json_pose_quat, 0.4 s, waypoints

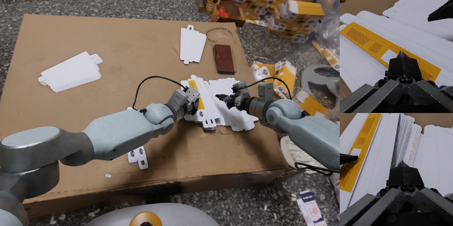R 564 -341 55, 66 37 -66, 36 -92 -17, 0. L 558 -260 43, 52 -68 -52, -78 -63 5, 0. Camera 121 35 804, 44 -19 -88, -13 -98 15
{"right": {"position": [0.564, -0.341, 0.055], "rotation": [0.149, -0.900, -0.134, -0.386], "gripper": 0.000}, "left": {"position": [0.558, -0.260, 0.043], "rotation": [0.232, 0.790, -0.365, 0.434], "gripper": 0.000}}

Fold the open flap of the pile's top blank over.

{"right": {"position": [0.551, -0.332, 0.049], "rotation": [0.149, -0.900, -0.134, -0.387]}, "left": {"position": [0.558, -0.257, 0.038], "rotation": [0.228, 0.793, -0.366, 0.431]}}
